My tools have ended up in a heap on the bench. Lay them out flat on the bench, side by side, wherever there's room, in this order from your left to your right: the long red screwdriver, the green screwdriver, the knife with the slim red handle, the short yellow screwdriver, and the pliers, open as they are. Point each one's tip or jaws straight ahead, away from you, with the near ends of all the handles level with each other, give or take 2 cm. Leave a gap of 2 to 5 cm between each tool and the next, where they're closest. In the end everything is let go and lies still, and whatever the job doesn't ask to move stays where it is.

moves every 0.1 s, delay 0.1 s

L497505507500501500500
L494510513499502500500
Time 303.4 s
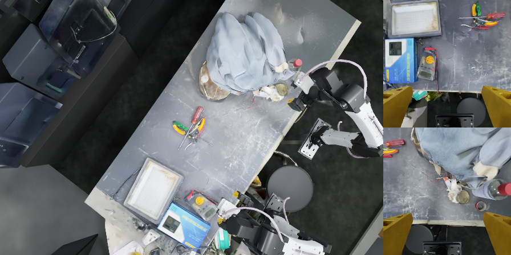C586 R610766306460588526555501583094 L533760195461589522555504583094

L486522528498504500491
L480531540497505499491
L476541550496504498488
L474546554496502499492
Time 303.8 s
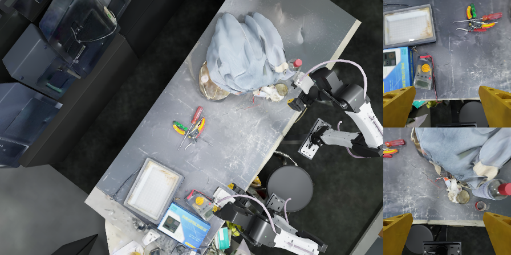C586 R610766306460588526555501583094 L528766206461589524562506579084

L473548556496500500488
L473548555496498500491
L472548555495496500488
L472548555496494501491
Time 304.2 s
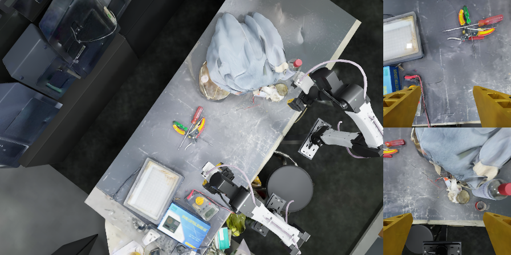C586 R610766306460588526555501583094 L519782227462590523566509575068

L469544557497493503488
L466536559499492506491
L465532561500491507488
L465533561500491507491
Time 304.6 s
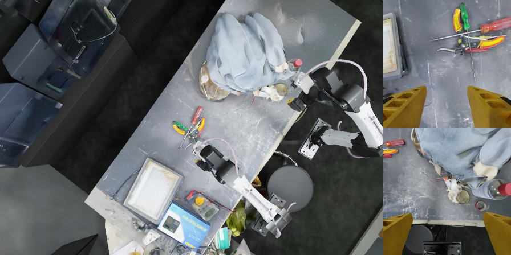C586 R610766306460588526555501583094 L511801247461591516563514576052

L465534561501490507488
L465535560501490507492
L469531548501491507493
L475528536501492506500
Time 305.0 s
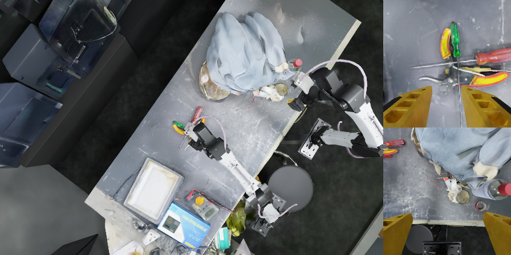C586 R610766306460588526555501583094 L501816268456589512558518579038

L482520519501494504500
L485514511502495504500
L490505506502497503500
L491498505502497503500
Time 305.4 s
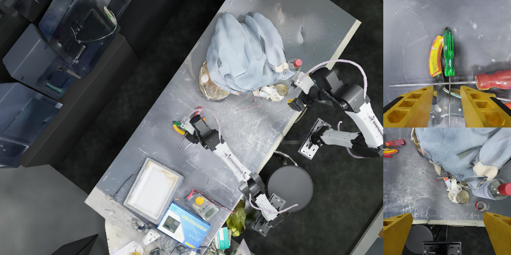C586 R610766306460588526555501583094 L496825274454588510555520581036

L493496504502498503500
L494496504502498503500
L495498503502498502500
L495498503501498502500
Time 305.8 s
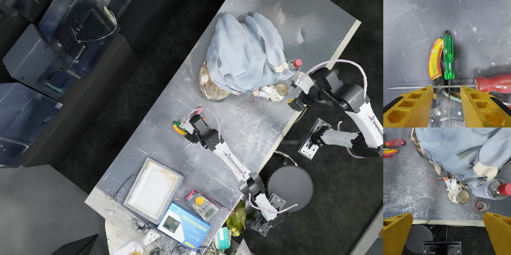C586 R610766306460588526555501583094 L496825274453587510554520582036

L495498502
L495498503501498502500
L495498503501498502500
L495498503502498502500
L496499502
L496499502
L497500502
L497500501
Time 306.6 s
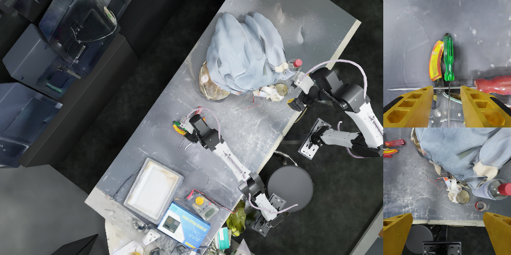C586 R610766306460588526555501583094 L495825275452587511554520582036

L497500501
L497500501
L497500501
L497500501
L497500501
L497500501
L497500501
L498500501
L498500501
L498500501
L498500501
L498500500
L494504504
L491508507
L489511508
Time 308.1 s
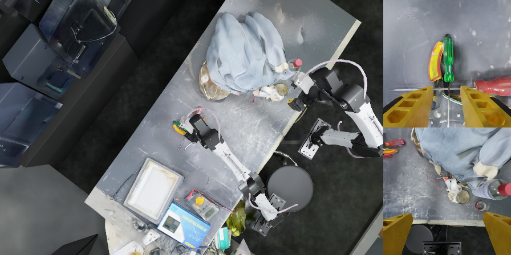C586 R610766306460588526555501583094 L495825275451587511553519582036

L491514505
L493511503
L494507502
L495502502
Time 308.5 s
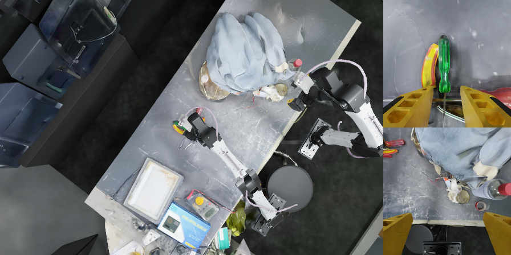C586 R610766306460588526555501583094 L493829277452587511553520582036

L495501502
L495500502
L495501502
L495500502
L496500502
L495501502
L496501502
L496501502
L496501502
L496501502
L496501502
L496501502
L496500502
L496500502
L496501502
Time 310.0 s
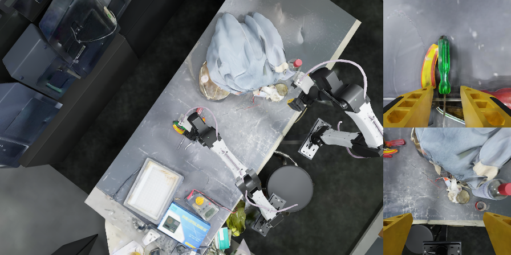C586 R610766306460588526555501583094 L493830277451587511553520582036

L497501501
L497501501
L497501501
L497501501
L497500501
L497501501
L497501501
L497501501
L497501501
L497501501501499500464
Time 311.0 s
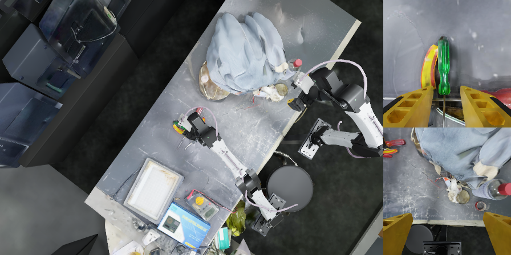C586 R610766306460588526555501583094 L493830277451587511553520582036

L497501501501499500464
L498500500501499500486
L498500500501499500486
L498500500501499500486
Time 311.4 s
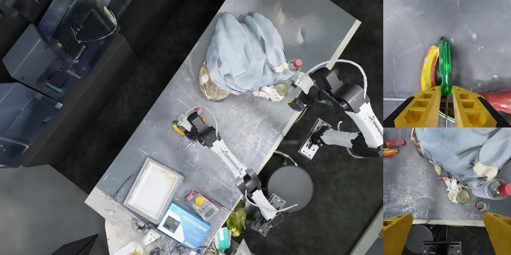C586 R610766306460588526555501583094 L493830278451587511553520583015

L498495500502499501490
L498489500503499501490
L498478500504499502490
L498467500505499503490
L504449495508494503490
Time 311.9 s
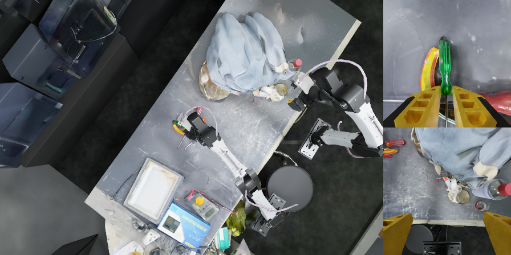C586 R610766306460588526555501583094 L492829278450586512553519583015

L509431489510488503490
L527437471509473497490
L541452458507461493490
L552475448503451492490
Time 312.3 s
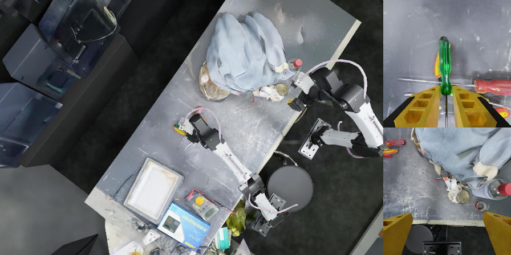C586 R610766306460588526555501583094 L496819271453588506540516590015

L557492447500446494490
L558498446498445500490
L555495444498445507490
L552490444497447516490
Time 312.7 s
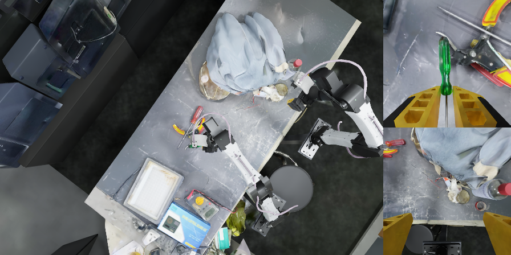C586 R610766306460588526555501583094 L515822253467591476495524597015

L551488443495450522490
L544493451496459524490
L536500459497467525490
L522505471499477520490
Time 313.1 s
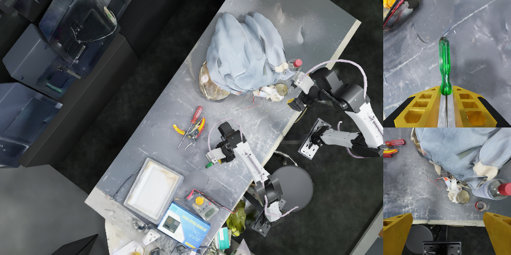C586 R610766306460588526555501583094 L532824235471582451451531581015

L512508481501485516490
L503507490503491512490
L501506493502495508490
L501503495501498505490
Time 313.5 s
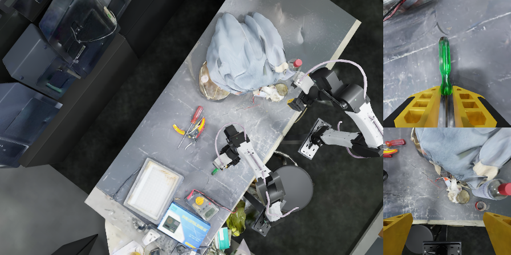C586 R610766306460588526555501583094 L536830230469578446435524572015

L502503495499500503490
L502500495
L502499495
L502499495
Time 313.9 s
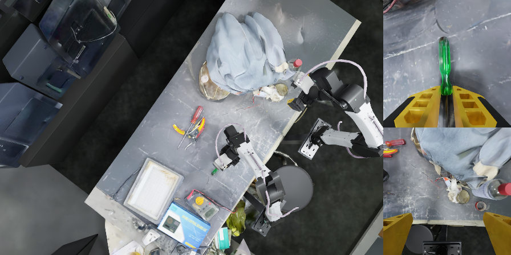C586 R610766306460588526555501583094 L536831230468578447433521571015

L502499495
L502499495
L502499495
L502498496
L502498497
L502498497
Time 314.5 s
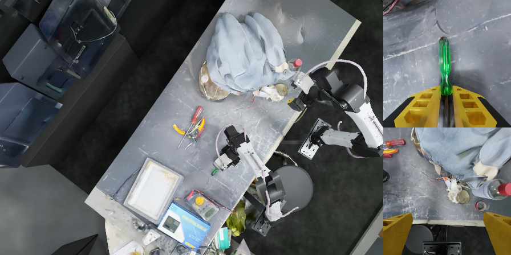C586 R610766306460588526555501583094 L536831229467578446433521571015

L502498497
L502498497
L502498497
L502498497
L502498497
L501498498
L501498498
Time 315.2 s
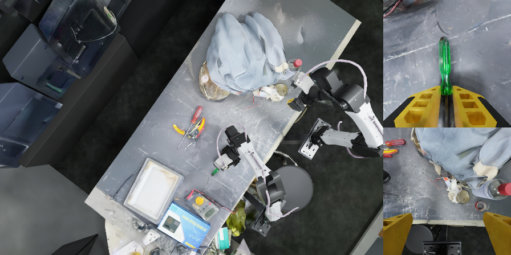C586 R610766306460588526555501583094 L536831229466576445434521572015

L501498499
L501498499
L501498499
L501498499
L501498499
L501498499
L501498499
L501498499
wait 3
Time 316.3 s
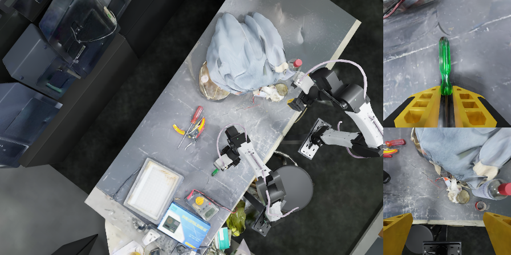C586 R610766306460588526555501583094 L536831228466576445434522572015

hold
L501500501
L500502501
L500504500
L499505500
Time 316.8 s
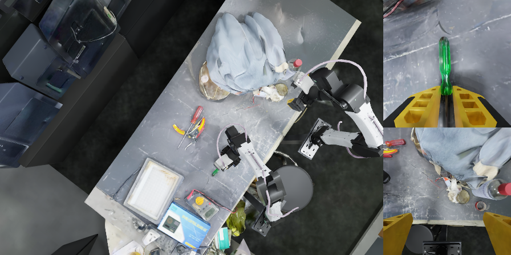C586 R610766306460588526555501583094 L537831228466577445434522572015

L499505501
L499505501
L499505502501500501520
L499505502501500500520
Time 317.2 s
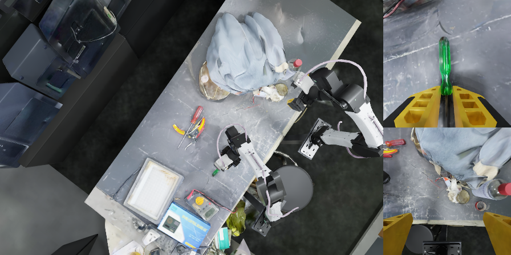C586 R610766306460588526555501583094 L537831228466577445434522572016

L499505502501500500515
L499504502
L499504502
L499503502
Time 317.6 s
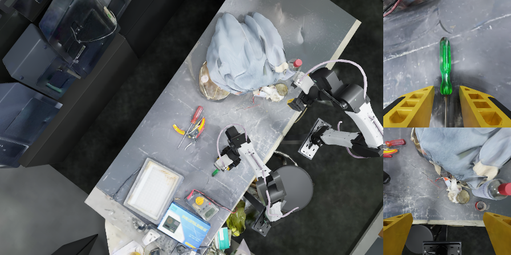C586 R610766306460588526555501583094 L537832228467577445434522572033

L498494504503500502500
L497486506506500504500
L494473508506509497500
L492464508505519490500
L493471506498536477506
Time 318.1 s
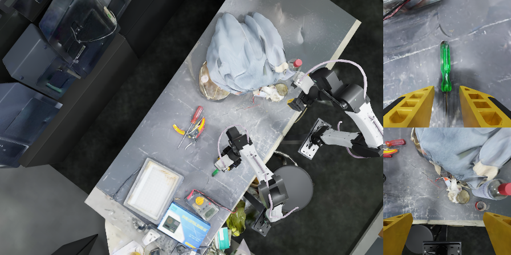C586 R610766306460588526555501583094 L537827229465579450436519575033

L492482500491549467506
L492495497486559462506
L493501496484566460500
L495503497486571461505
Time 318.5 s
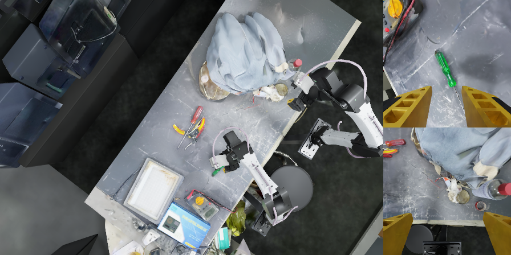C586 R610766306460588526555501583094 L535820229471586459480537591040

L496503497489573462500
L496503496491575464505
L496504496494576466500
L495505497497578469505
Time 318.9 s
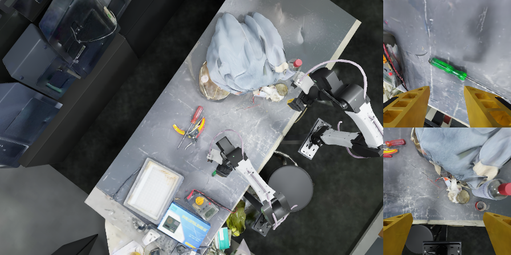C586 R610766306460588526555501583094 L535821228481592466562538568047

L496506498500579471500
L496507498503580474505
L496508498505581477500
L496510498507580480505
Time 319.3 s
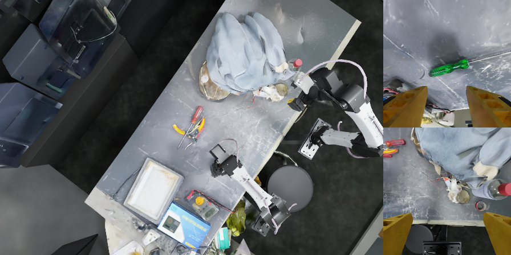C586 R610766306460588526555501583094 L535823225486596477597517515052

L497512499509579483500
L498517500510570487500
L499520501510561490500
L500521503507542493500
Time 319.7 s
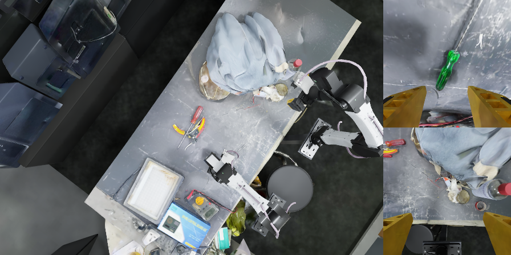C586 R610766306460588526555501583094 L535827221492599491586502449056

L500522504506527496500
L499520505504515497500
L500519502502509497500
L499515502502505497500
